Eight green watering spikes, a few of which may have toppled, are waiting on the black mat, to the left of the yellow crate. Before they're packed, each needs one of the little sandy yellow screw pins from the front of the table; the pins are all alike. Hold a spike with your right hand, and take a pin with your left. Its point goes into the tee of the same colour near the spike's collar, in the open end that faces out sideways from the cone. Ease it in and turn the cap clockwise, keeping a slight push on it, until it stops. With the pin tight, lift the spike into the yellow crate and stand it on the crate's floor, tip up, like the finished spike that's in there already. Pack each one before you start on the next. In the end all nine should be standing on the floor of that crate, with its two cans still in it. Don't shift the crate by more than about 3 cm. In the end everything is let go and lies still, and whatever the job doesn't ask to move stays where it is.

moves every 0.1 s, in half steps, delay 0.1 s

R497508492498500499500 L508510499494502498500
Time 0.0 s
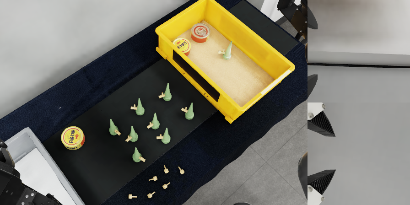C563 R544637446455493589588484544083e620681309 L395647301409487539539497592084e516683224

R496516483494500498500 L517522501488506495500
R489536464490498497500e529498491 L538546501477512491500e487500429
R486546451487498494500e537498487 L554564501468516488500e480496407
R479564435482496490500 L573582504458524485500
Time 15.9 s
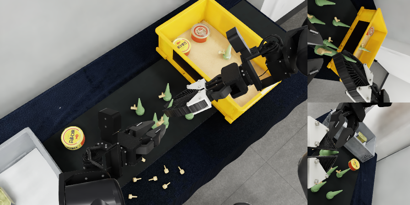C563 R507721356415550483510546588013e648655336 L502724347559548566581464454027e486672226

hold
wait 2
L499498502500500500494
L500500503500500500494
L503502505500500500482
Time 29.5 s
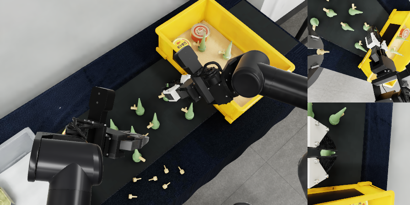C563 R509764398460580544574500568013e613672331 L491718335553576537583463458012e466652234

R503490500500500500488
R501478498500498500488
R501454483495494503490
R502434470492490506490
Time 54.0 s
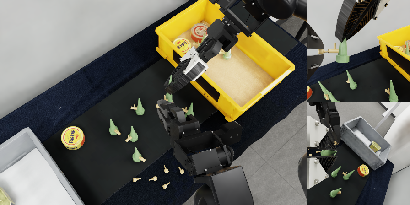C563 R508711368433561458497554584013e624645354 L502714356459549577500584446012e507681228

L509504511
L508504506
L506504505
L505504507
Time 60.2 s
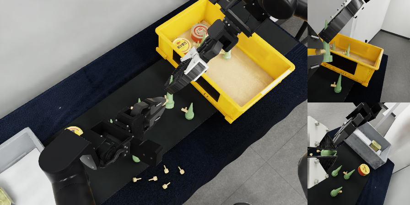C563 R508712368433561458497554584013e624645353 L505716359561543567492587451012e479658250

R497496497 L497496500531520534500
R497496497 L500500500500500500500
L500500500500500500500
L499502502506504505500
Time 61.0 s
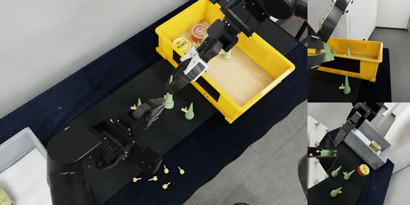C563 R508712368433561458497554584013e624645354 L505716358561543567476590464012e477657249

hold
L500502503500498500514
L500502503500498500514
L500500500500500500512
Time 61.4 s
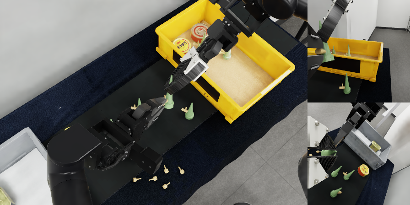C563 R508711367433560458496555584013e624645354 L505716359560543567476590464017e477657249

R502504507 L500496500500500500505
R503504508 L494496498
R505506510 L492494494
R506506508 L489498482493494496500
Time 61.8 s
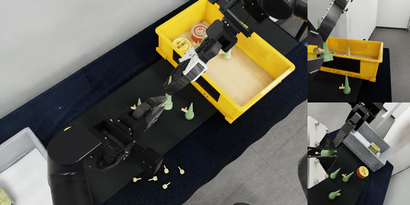C563 R507711367432560457496555583013e624645354 L505716358560543567476590464025e477658247

R505506507 L491502477487488491500
R511504515504506498490 L498516469476476488500
R515502523507508495490 L506526465467468483500
R527502542509514492490 L518540460459462478500
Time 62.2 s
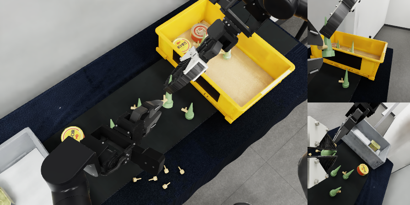C563 R508711369432562460498553585013e625645353 L503718354554549568487585449025e478663238

R534500553511518491490 L524538465458456475500
R547506569513524488490 L531540463458452475500
R551510575516528487490 L531544461458450475500
R554516578517530486490 L531540463462446473500
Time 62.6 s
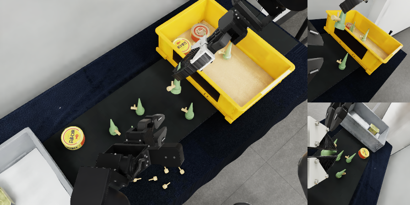C563 R515712381432570476515544588013e630644353 L506727347540563567521565427025e488673223

R558522581517530486490 L533540468465444473500
R555528581516530487490 L533542465467442474500
R556536579518530489490 L531542466468442476500
R556544576518530489490 L530542465470440477500e578520498
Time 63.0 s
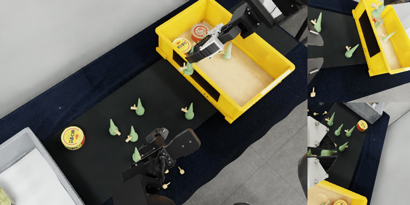C563 R527718402438578504541528587013e636646349 L511737340522575562565536433025e506681217

R553550574516530490490 L529542467471436478500e576516510
R548556570515528492490 L533544468477436481500
R546564566515526492490 L539544467480436480500
R545576562514524493490 L532550462480434480500e598500521
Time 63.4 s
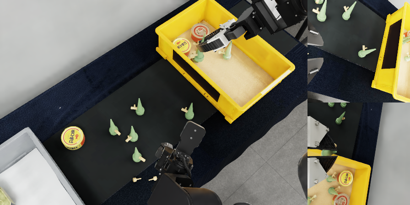C563 R537726416445580524558515580013e639650346 L515745335507583556591518462025e521684219

R538584551512522495490 L527548462483432483500e551498520
R530594533507516495490 L525550464487432484500
R523598519504512495490 L526546467489432485500
R515594507501508498490e475536476 L523552467490430487500
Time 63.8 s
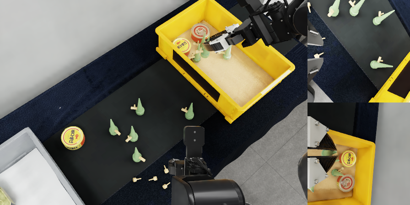C563 R543741427452579539569506572013e637657341 L520754329492587548600506505025e532684222

R508590499e474534478 L520562462489426488500
R504576495 L516566466491436489500
R504560495 L510570469491448489500
R498536496 L507554482494476495500
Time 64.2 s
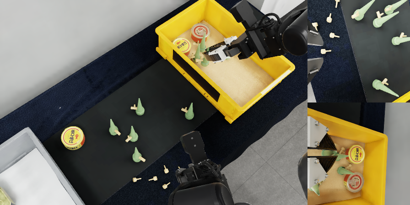C563 R545757428454579540570505571013e633662338 L522763325480590539590501543025e531684222

R497522497 L502530501
R496510499 L500512506e475500505
R498504499 L500504503e477500502
hold
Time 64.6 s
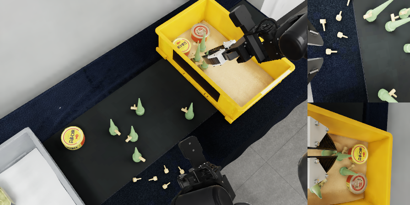C563 R545761428454579540571506571013e631663338 L523769324479591536587501549025e529684223

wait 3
R497504497
R495510496501500498490
R497512495
R497514495
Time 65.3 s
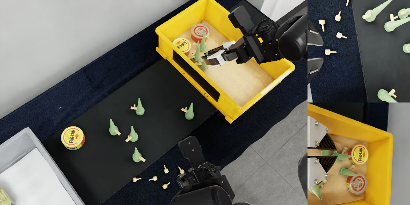C563 R544761428454579540571505571013e631663337 L523769324478591537587501549025e528684223

R501514498
R501514496
R498510499
R500512497
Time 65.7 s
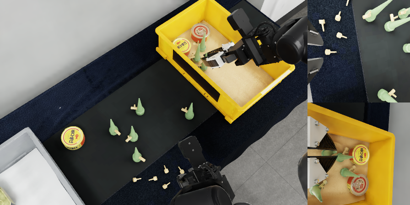C563 R544763428454579541571505571013e630664337 L523769324479591537587501549025e528684223

R501514496
R500500500500500500490
R500500500
hold
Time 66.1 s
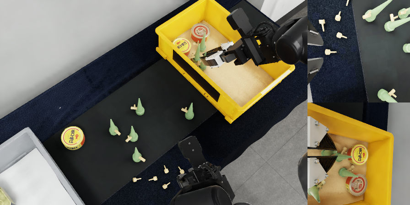C563 R544763429453578541571505571013e629664337 L523769324479591537587501549025e528684223

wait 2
R501502498500500500520 L498512506
R500502500500500500520 L497522510500502497500
R500502500500500500517 L493534515e469498524
R501500498500500500509 L489540519e463496531
R501490498 L488532511
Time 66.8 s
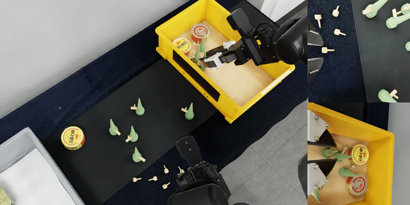C563 R544763429454579541571505571030e630664337 L521775327480591537587499549025e525684227

R503484497 L496518505
R511464496 L500506503500500500482
R514446493 L502500504500500500482e475498505
R511416493 L502498504500500500487e469498505
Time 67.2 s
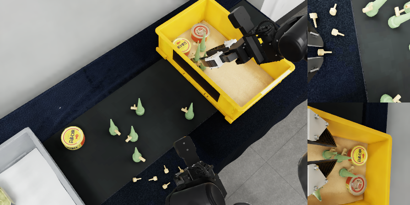C563 R544759427454579541571505571031e633663337 L521778328480591536587499549016e522683229

R508400494 L496500502
R497406476503502500500 L500488500
R492422457504506501500 L498478499500502500500
R479462411503508503500 L489450504500514497490e447494491
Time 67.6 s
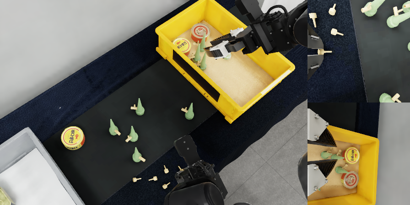C563 R545739423455578543572504569031e639662334 L521776328480591537588500548012e516682229

R474490386504512501500 L478430505498524496490e423488495
R468514362502512501500e493572397 L455402519500540497490
R466518358502512501500e487568386 L454388524501550496490
R468518362503514503500 L435380526504556495490
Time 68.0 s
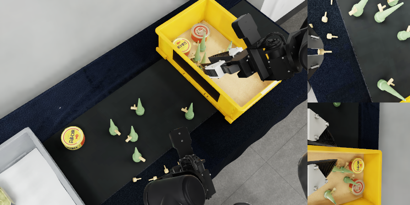C563 R541739403459577550578501563031e641671321 L517762328493593537596497527012e503679229

R466518361503514503500 L435380526505560494490
R470532372502510501500 L432382524508562497490
R471544389502508501500 L437382522511562496490
R486558427502506501500 L442396516511556499490
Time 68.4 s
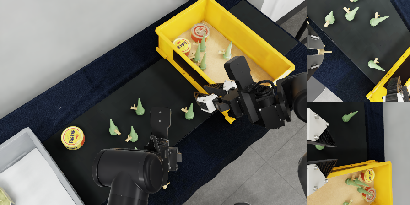C563 R535743380464574556584499555031e638679301 L506739332516590540598489484012e479665234

R490566450 L446410514513548500490
R503558479 L466442506507534501490
R502542488 L475464502504520501490
R501520496 L493486499501510498490
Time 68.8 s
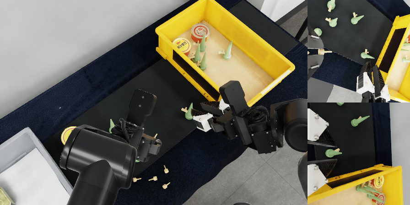C563 R533754372464574557585500553031e639680295 L498722335530587539588490454012e464648235

R501508498 L493498496
L500502497
hold
hold
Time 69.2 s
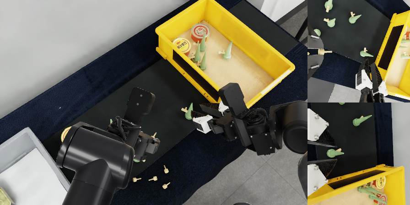C563 R533755372464574557584500554031e639680295 L497722335531587539587490453012e463646235

hold
hold
hold
hold
hold
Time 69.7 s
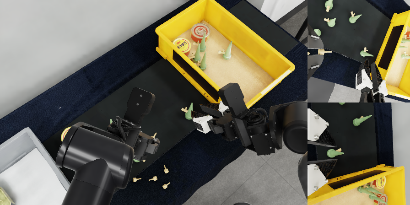C563 R533755372464574557585500553031e638680295 L497722335531587539588490453012e463646235

hold
R496508505
R492514512
R483528523
R478536532
R480536530
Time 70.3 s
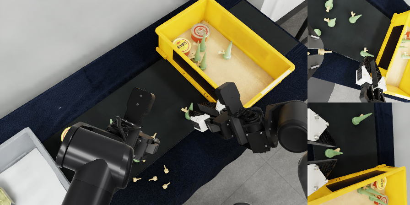C563 R531759375464574557585500553031e636681296 L497722334531587539588490453012e463646235

R484530525500502500500
R489520517
R492510506e496498520
R496504502500500500468e504496520
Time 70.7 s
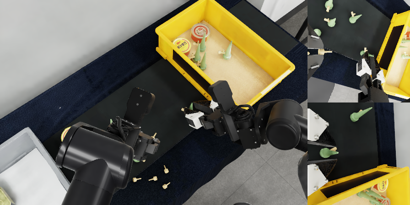C563 R528764379464574557585501552031e631681299 L497722334531587539588490453012e463646235

R500502503501498498468
R502500501501500498475
R502500501501500498487
R500488500500498500487
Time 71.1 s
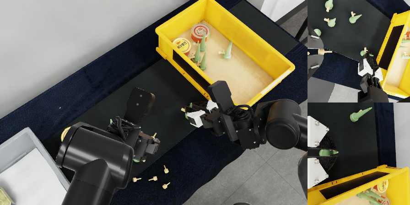C563 R528765380465574557585500552013e632681301 L497722334531587539588490453012e463646235

R500476497500498500487
R496456489500488503490
R492446475500476506490
R487444460499460510490
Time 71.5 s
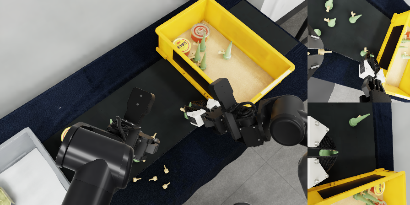C563 R527759377460574554582502558013e636679303 L497722334531587539588490453012e463646235

R481448445500450513490
R484452436503444515490
R482454432506440518490
R484460429507440519490 L501502490494500500490
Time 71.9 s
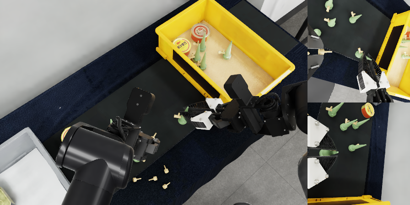C563 R521747366435567535555510583013e650670311 L497722334531587539588490453012e462646235

R484462429509442521490 L500504482490500499490
R486466430512444523490 L502506467481500497490
R486468430512446526490 L504508456474502496490
R486470430512448529490 L505510454471502497490
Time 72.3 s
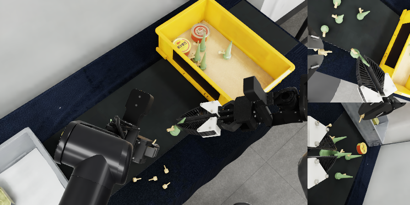C563 R516737351414551507514510599013e658661319 L497723329532590529587484454012e462645237

R482466435512450532490 L505512457470500498490
R480468443512458532490 L506512465473500498490
R479470451512464532490 L508512475479502497490
R484480466509474523490 L508510488487500500490
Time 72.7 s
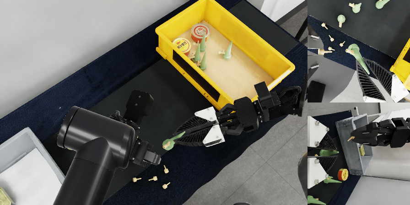C563 R512728335407528476475498597013e653664319 L498726320534593510587473458012e463642243

R487488481505484515490 L507510498494500500490e500484518
R492494494502494507490 L506504502e497484513
R496500499
hold
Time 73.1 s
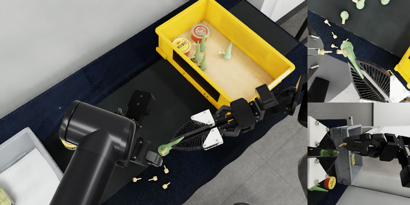C563 R511727333407523471469494595013e648668319 L499727320534594507587472459012e463640246

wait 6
L502500501
L502502504498502499490
L503504508
L504506511498504499490
